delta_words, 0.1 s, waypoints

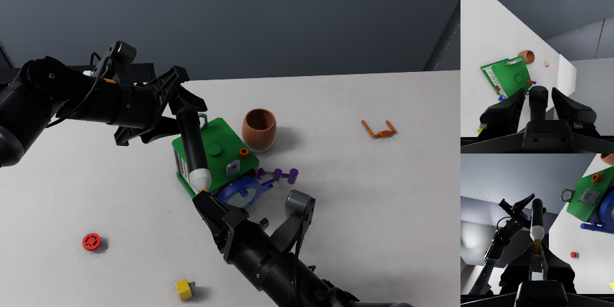R -33 480 263, -68 0 73, 11 99 10, 12. L -69 466 412, 68 62 38, 64 -76 10, 51. Camera 719, 0 81 59, 100 0 0

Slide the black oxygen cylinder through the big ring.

R right 0 tipaway 0 close 12 L left 1 up 1 tipaway 0 close 42
